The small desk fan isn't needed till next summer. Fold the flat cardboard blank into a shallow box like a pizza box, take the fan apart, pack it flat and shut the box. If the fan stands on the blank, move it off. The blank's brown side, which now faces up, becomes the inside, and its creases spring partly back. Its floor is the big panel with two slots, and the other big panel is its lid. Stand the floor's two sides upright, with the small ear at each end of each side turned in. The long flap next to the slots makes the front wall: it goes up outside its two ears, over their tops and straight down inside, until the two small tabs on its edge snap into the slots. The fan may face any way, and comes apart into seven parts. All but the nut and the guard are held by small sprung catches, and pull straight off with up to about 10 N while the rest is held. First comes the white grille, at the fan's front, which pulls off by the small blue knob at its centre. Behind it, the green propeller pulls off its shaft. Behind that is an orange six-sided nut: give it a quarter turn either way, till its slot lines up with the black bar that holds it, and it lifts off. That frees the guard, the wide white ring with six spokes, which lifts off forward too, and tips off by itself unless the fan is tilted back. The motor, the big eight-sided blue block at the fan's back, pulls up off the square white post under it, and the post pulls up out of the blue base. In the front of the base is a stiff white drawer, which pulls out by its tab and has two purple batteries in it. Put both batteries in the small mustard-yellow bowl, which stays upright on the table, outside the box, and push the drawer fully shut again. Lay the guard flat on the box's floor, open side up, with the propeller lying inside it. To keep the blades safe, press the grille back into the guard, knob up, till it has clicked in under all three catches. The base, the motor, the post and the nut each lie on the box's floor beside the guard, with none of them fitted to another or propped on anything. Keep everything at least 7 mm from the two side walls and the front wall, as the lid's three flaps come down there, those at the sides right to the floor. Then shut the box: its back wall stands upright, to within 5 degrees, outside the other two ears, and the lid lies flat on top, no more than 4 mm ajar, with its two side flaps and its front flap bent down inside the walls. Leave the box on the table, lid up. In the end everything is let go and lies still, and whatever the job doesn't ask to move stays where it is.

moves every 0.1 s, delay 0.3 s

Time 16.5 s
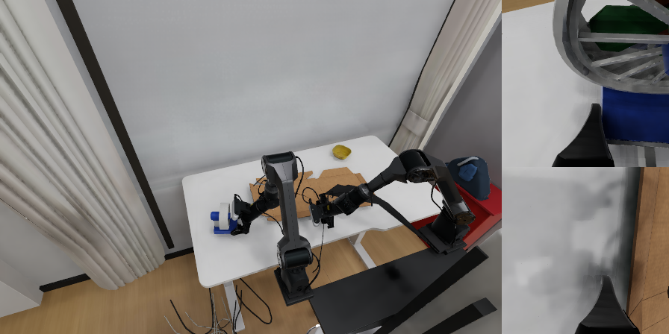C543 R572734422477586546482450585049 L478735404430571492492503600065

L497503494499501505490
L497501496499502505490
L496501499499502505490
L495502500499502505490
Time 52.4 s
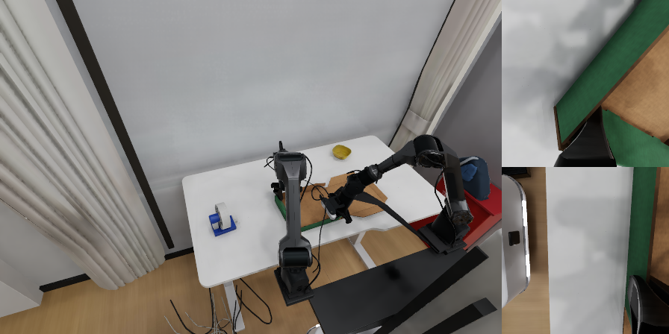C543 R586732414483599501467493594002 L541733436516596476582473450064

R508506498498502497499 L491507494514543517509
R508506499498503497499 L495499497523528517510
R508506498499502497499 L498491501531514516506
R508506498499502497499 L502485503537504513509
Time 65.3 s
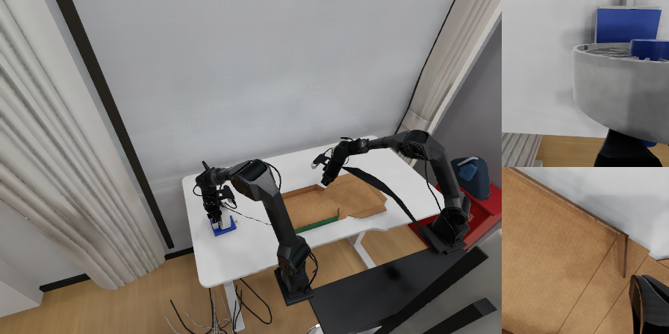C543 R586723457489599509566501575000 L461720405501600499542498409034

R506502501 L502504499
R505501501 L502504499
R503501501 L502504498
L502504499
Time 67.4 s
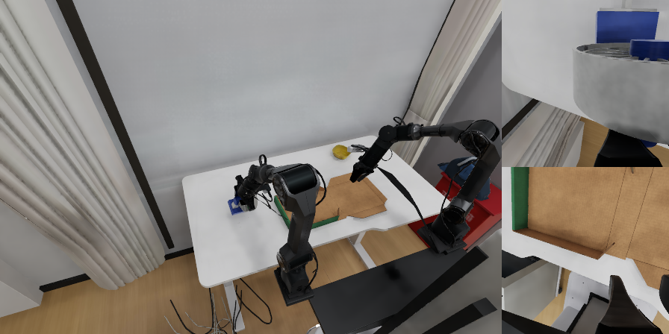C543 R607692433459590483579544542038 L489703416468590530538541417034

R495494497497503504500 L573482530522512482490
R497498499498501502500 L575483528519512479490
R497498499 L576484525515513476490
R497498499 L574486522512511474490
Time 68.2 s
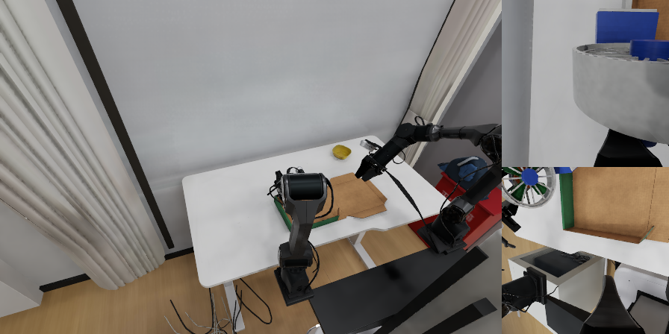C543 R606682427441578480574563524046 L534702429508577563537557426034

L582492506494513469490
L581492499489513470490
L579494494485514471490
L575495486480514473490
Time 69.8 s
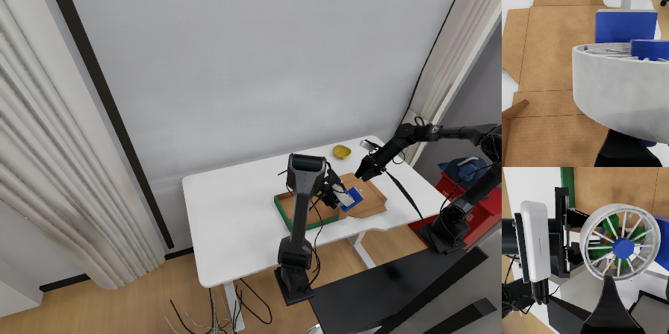C543 R606682427440577479574563523046 L587709422571567521530497405034

hold
hold
hold
R492511500499501504500
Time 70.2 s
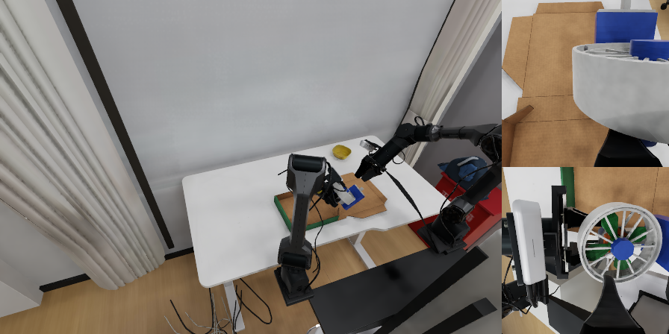C543 R606682427440577479574563523046 L588707422572566522531498405034

R485522499499501507500
R479530499499502509500
R477530501500503510500
R478525500501502507500
R479520499501501504500
R485512500
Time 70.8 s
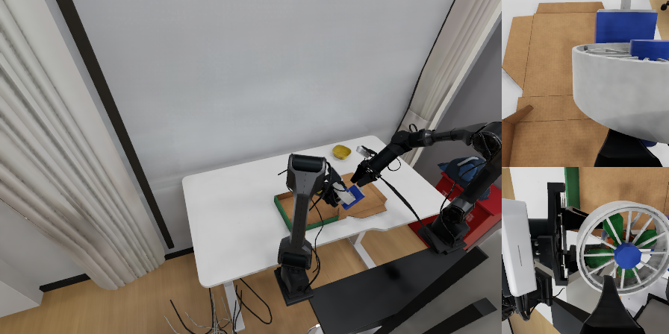C543 R602690425435572477569569521046 L588707422572566522531498405034

R492507501
R496502502
R498500502
R499500502501501500483
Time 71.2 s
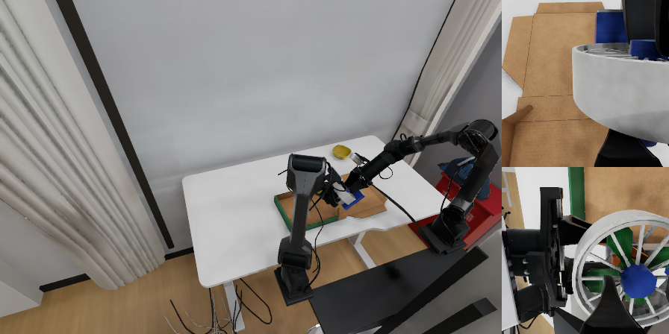C543 R596697424432569478567572520046 L588707422572566522531498405034

R499500502501501500483
R499500502501501500492
hold
hold
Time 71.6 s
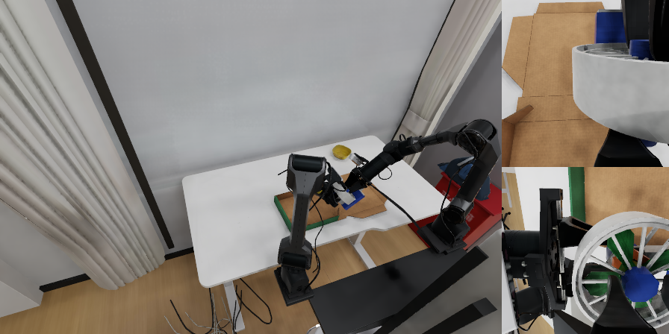C543 R596697424431569478566572520034 L588707422572566522531498405034

hold
R500500500500500500483
R500500500500500500483
R500500500500500500488
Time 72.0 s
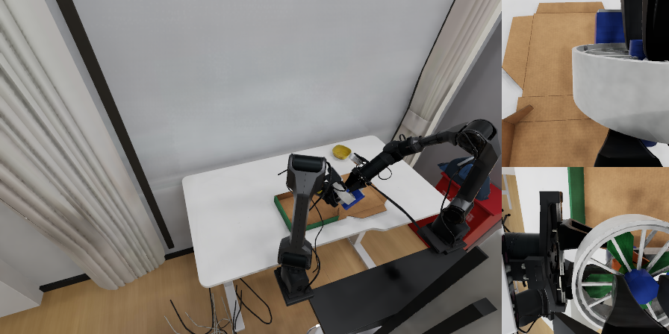C543 R595697425431569479567572520030 L588707422572566522531498405034

R500500500500500500488
R500500500500500500488
R504497501
R507493502
R512488503
R516484504
R523477506 L498503499
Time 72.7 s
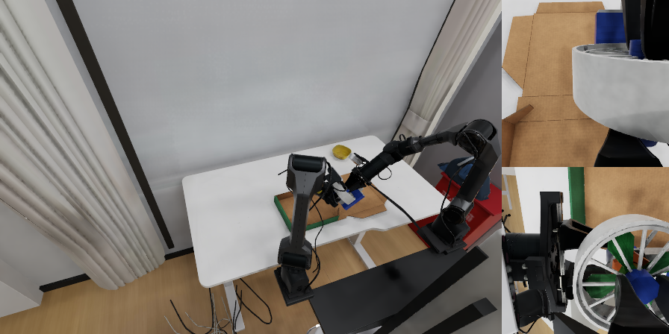C543 R595697425431569479567572520025 L588707422572566522531498405034

R529472509 L495506499
R523480506 L496506499
R512488501 L498504498
R504493500 L500503497
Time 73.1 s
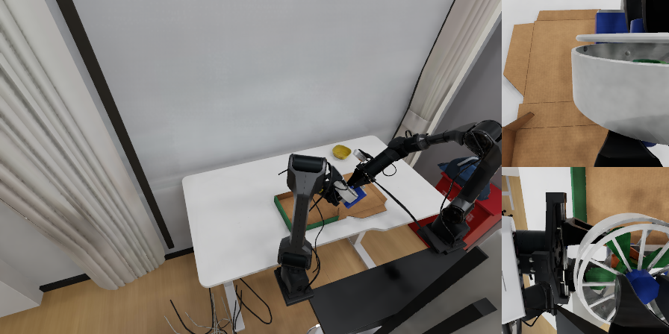C543 R600692426431569479566572519025 L589706423573565522531498405034

R502494500 L500502498
R501494501 L500501498
R501494501
R501496501
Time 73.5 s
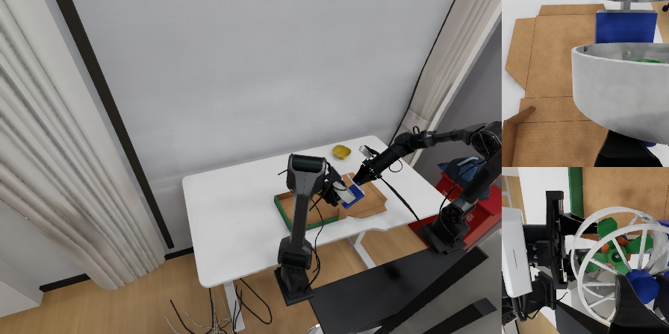C543 R604689427431570479567572519025 L588706423572566522531498405034

R501497501
R500499500
hold
hold
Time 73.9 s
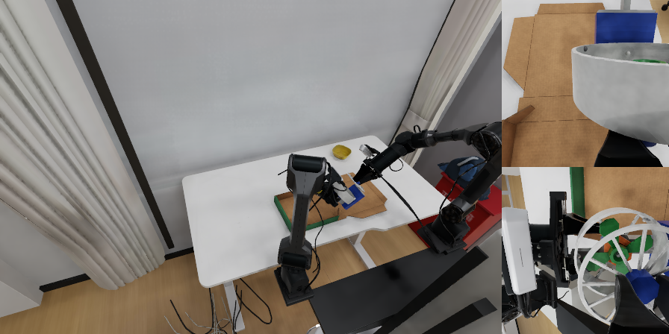C543 R604688427431569479567572519025 L588707422572566522531498405034

hold
R505506524504499488490
R511513548508498477490
R517521563510499468490
R522528565510499465490
R527535555508499468490
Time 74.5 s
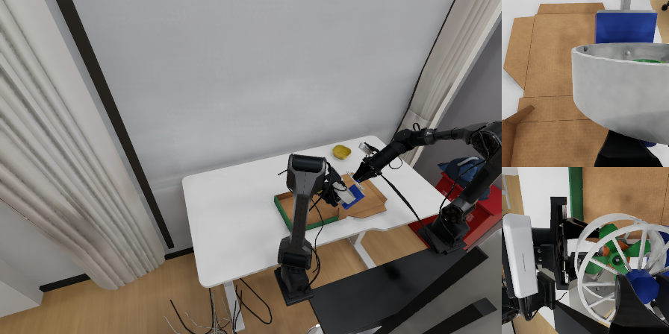C543 R604687432435573480570568522025 L588707422572566522531498405034

R530541545507499471490
R535551530506498476490
R538557522506498479490
R539560518506498481490
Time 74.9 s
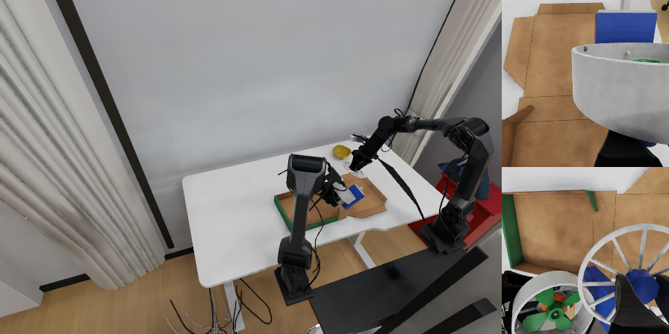C543 R611695453465593490588536529025 L588707422572566522531498405034

R540562518507499482490
R535560515506500485490
R528557512505500489490
R516552507503500494490
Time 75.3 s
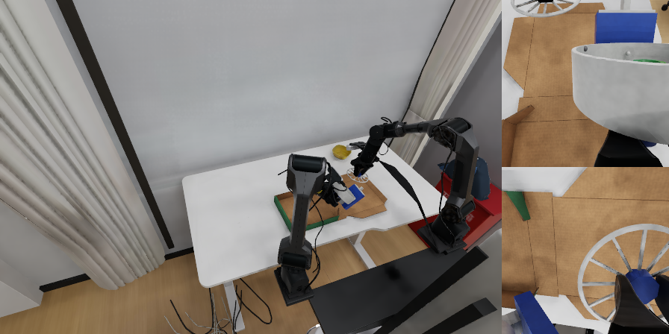C543 R623712460489599494593513534025 L588707422572566522531498405034

R508548504502500497490
R503536501
R502525500
R501514499
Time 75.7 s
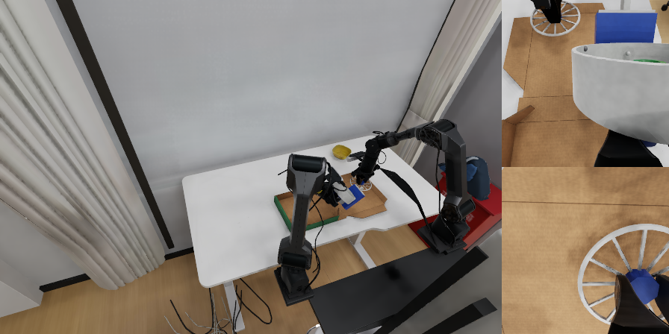C543 R631730463501600498594500535025 L588707422572566522531498405034

R501509499
R501507498501500500514
R502506498500500500505
R502506498
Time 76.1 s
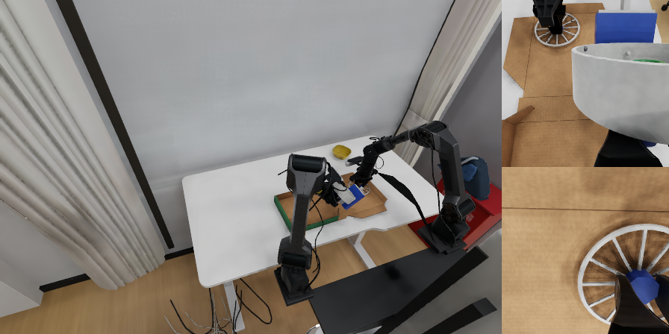C543 R632736464501600499594499535025 L588707422572566522531498405034

R501506498
R501505498
R501504498
hold
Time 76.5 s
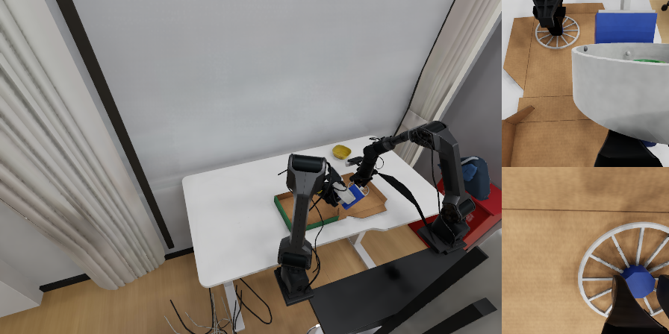C543 R632736464501600499594499534030 L588707422572566522531498405034

R500501500500500500515
R500500500500500500515
R500500500500500500508
hold
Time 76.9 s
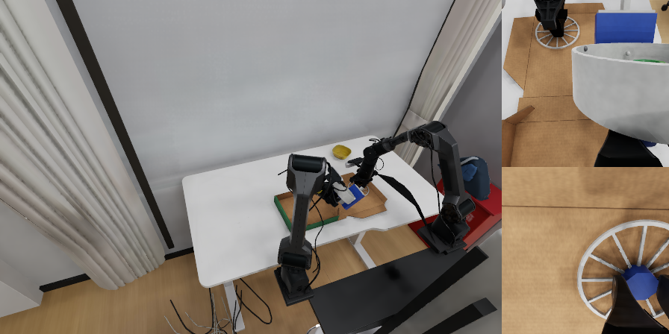C543 R632738463501600499594499534033 L588707422572566522531498405034

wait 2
R500482500
R500464500
R495450499500500502500
R491443496499500503500
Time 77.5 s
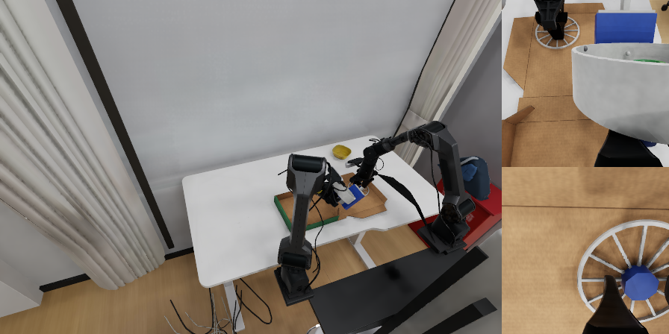C543 R632737463501600499594499534044 L588707422572566522531498405034

R477440491496501510500
R463438486494501515500
R454438481493501519500
R451438478493500520500
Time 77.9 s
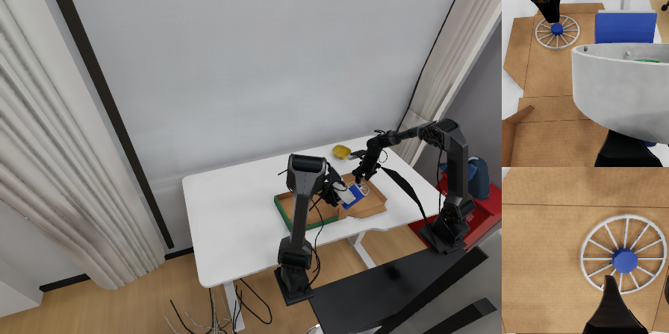C543 R631723463499600500594501534044 L588707422572566522531498405034

R453444469492499522500
R455449461491498523500
R461459447490498524500
R467467435489498525500
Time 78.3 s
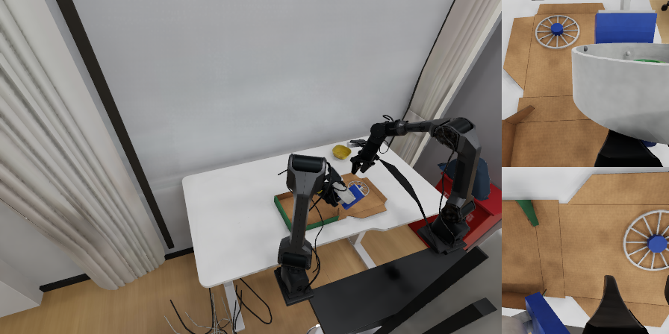C543 R618705459481598494593520531044 L588707422572566522531498405034

R473472428489499526500
R476472428491501527500
R482478454495502519500
R488485479498501511500
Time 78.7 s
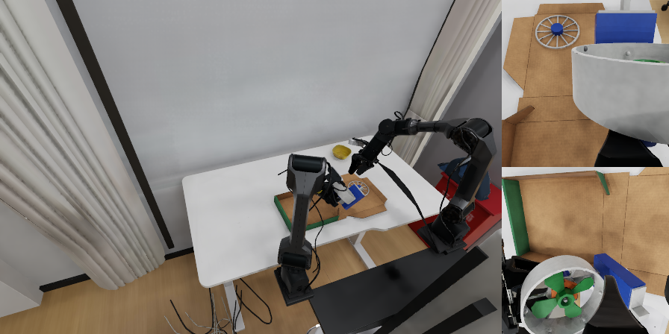C543 R608693442457589483584546528044 L588707422572566522531498405034

R492491495501500506500
R495494499501500503500
R496495498
R497494498
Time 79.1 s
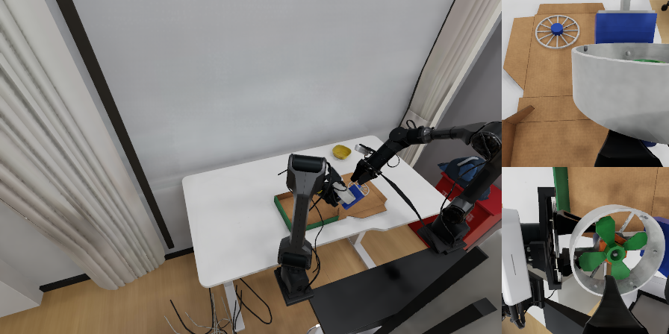C543 R603688427442578478575562523044 L588707422572566522531498405034

R497495499
R498497499
hold
hold
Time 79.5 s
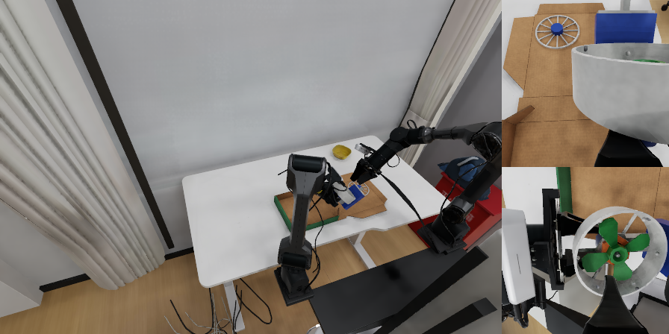C543 R603687427441578479574563523044 L588707422572566522531498405034

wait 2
R496504499496504501500
R493509498492509501500
R491513498488513501500
R490517497486515500500
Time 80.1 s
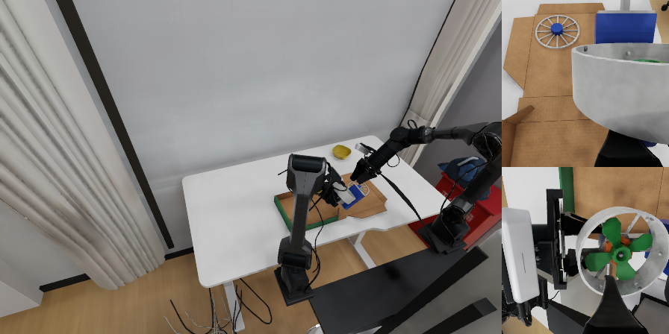C543 R602687427440577479574564522044 L588707422572566522531498405034

R490517497486515500500
R490517497486515500500
R490517497485514500500
R490517497485514500500
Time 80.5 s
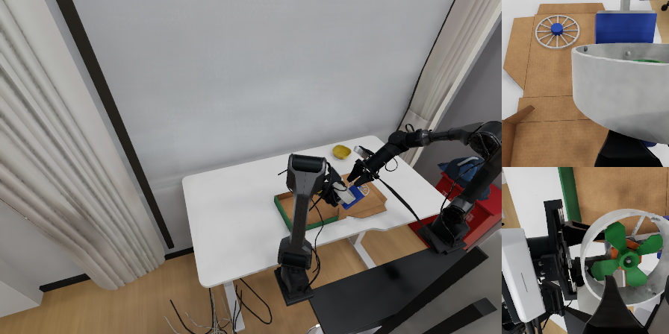C543 R599689426436574479574567506044 L588707422572566522531498405034

R491515497489510499500
R492513497494506499500
R493512497497503499500
R494511497
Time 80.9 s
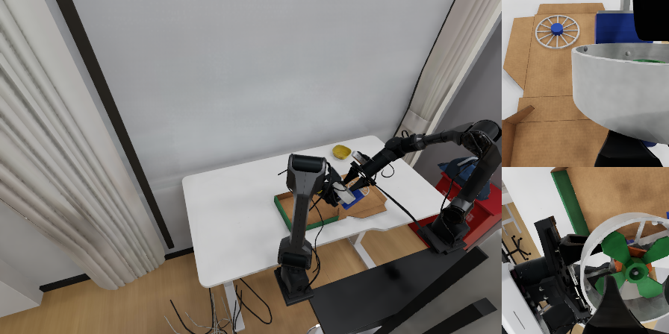C543 R596694426432570479573567486044 L588707422572566522531498405034

R496510497
R497509498
R499507498
R500506498
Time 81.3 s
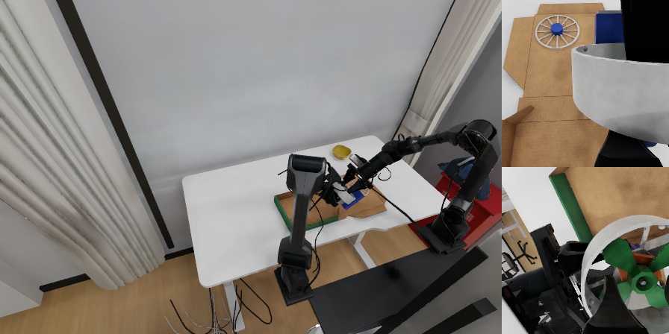C543 R593696425431569480572567481044 L588707422572566522531498405034

R501505499
R501505499
R501505498498500499481
R501505499498500499481
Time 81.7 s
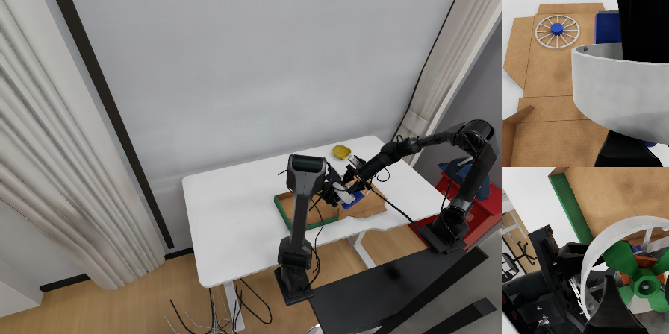C543 R592697425431569480572567481044 L588707422572566522531498405034

R501504499499500499490
hold
hold
hold
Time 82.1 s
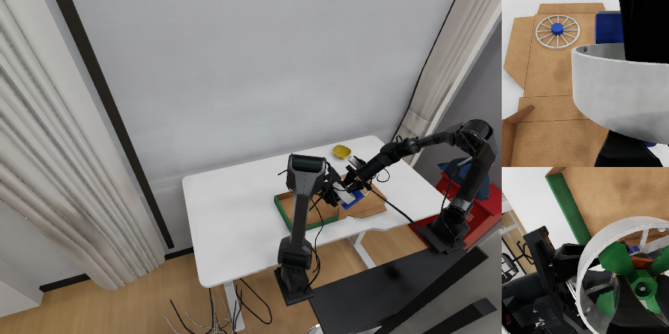C543 R593698425431570480573566480026 L587707423572566522531498405034

R500500499500499500485
R500500499500499500485
R500499500500500500490
R500499500500500500490
R500499500500499500490
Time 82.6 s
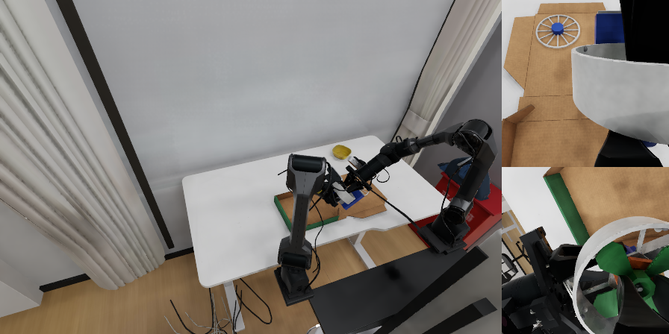C543 R593699424432570479573565480021 L587707423572566522531498405034

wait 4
R502496500
R505493501
R508491502
R509488503
R510487505 L498501502
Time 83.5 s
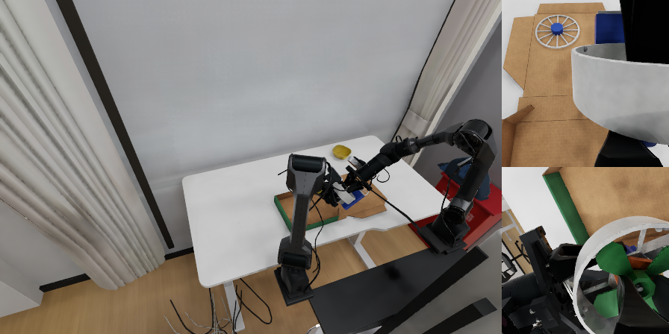C543 R593699424432570479573565480021 L588707422572566522531498405034

R511486507 L496503504
R511487506 L496502504
R511488504 L497501503
R511489503
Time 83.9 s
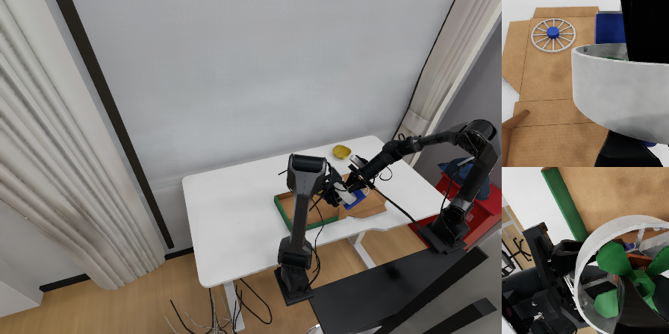C543 R596696424433570477574565481021 L589706422573565521530497405034

R511489503
R511490503
R511490503
R513488504
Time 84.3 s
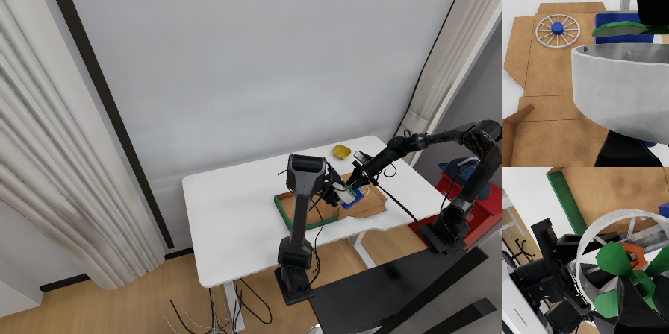C543 R598692426432570478573565481021 L587707423571566522531498405034

R514485505
R510489504
R505493503
R502496502
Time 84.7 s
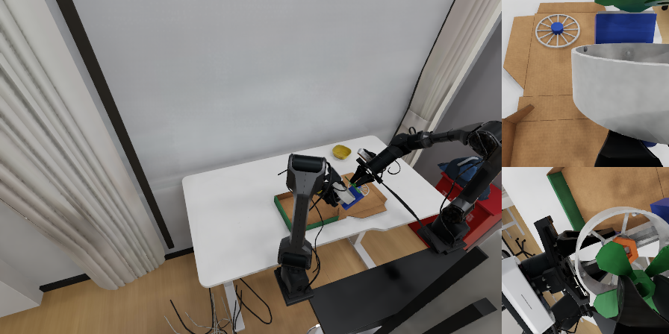C543 R602690426432570478573565481021 L587707422571566522531498405034

R501496502
R501496503
R501497502
hold
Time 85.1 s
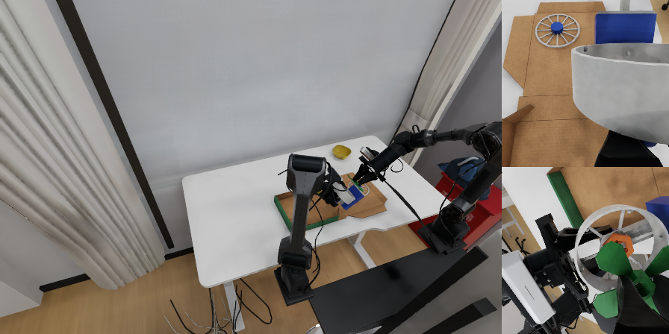C543 R604688427432570477574565481021 L587707422571566522531498405034

hold
hold
hold
R506508525503500488490
